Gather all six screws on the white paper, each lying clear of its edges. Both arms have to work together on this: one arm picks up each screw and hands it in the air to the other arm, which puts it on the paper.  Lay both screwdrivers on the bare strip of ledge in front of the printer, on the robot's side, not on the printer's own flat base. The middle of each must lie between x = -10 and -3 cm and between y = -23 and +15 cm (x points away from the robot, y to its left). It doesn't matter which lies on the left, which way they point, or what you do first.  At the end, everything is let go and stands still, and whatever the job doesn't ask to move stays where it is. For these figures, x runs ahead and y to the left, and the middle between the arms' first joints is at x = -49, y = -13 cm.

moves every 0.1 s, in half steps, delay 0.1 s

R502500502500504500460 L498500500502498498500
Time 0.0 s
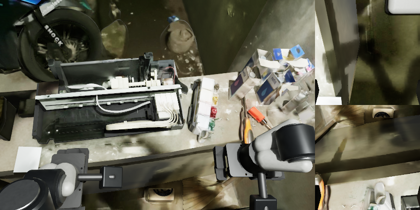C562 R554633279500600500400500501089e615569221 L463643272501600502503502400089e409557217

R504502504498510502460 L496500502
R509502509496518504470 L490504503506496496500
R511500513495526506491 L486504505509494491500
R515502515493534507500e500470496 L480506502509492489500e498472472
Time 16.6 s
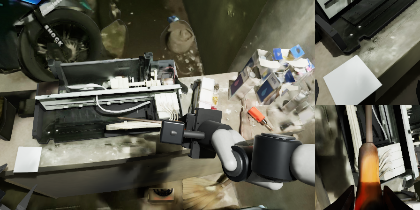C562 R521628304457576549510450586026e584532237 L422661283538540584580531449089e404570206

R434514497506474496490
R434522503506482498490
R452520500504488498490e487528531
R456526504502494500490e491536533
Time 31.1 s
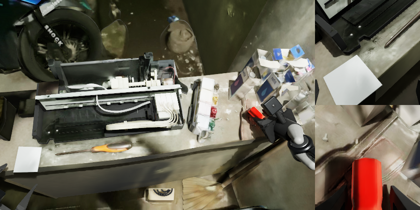C562 R597671333476567570577470556038e608586229 L422661283538540584580531449089e404570206

hold
R502500500500500500461
R502500500500500500461
R502500500500500500473
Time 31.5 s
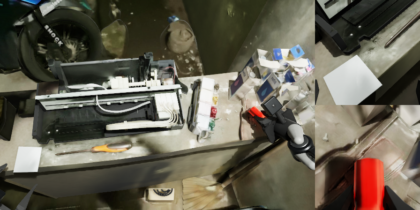C562 R597671333476567570577470556028e608586229 L422661283538540584580531449089e404570206

R502500500500500500474
R502500500500500500474
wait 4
R502490496
R501478490
R487454483
R474440476
R454420476
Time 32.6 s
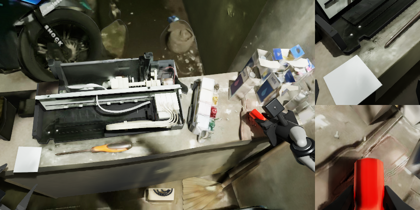C562 R595668329475569568577471557028e610581227 L422661283538540584580531449089e404570206

R442412475
R427416472
R423422470
R426430474504492500490
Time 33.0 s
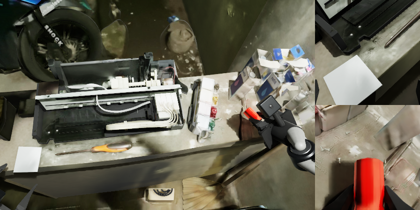C562 R582653323475568569577471557028e613569223 L422661283538540584580531449089e404570206

R432438476506486498490
R448452480508480495490
R452460482508472495490
R458468483508464497490
